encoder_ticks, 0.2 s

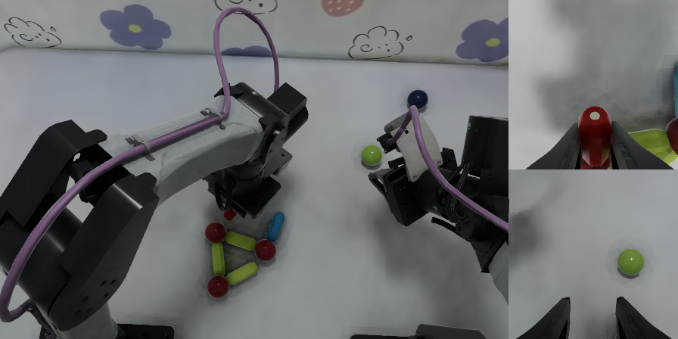R joints -3 62 34 -31 -25 -29, 260 -173 117, 48 40 -78, 56 -83 -8, 31. L joints -38 111 69 -60 1 -2, 225 47 38, -16 10 -98, -59 -81 1, 18. Camera 48 1 721, 33 3 -94, 4 -100 -2
2011,2759,2431,1699,1762,1720,31,1612,3305,2838,1363,2063,2026,18

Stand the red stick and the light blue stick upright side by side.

2121,2767,2460,1649,1894,1920,31,1640,3202,2746,1498,2114,2122,0
